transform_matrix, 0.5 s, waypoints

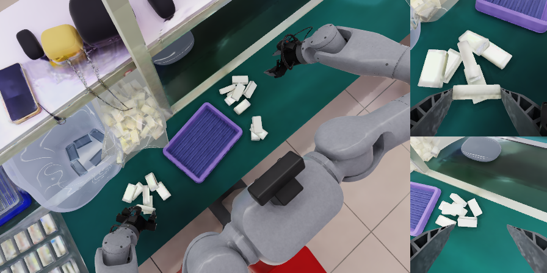R 347 -393 191, 49 22 -84, 39 -92 -1, 82. L 235 328 49, 28 -38 -88, -80 -60 0, 68. Camera 120 124 1089, 18 -15 -97, -64 -77 0
right matrix: 0.778 0.392 0.491 0.347 0.324 -0.920 0.221 -0.393 0.538 -0.013 -0.843 0.191; gripper: 0.082
left matrix: 0.526 -0.802 0.284 0.235 -0.709 -0.598 -0.375 0.328 0.470 -0.004 -0.883 0.049; gripper: 0.068

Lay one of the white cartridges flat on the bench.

left matrix: 0.527 -0.802 0.281 0.234 -0.708 -0.598 -0.376 0.329 0.469 -0.001 -0.883 0.106; gripper: 0.058
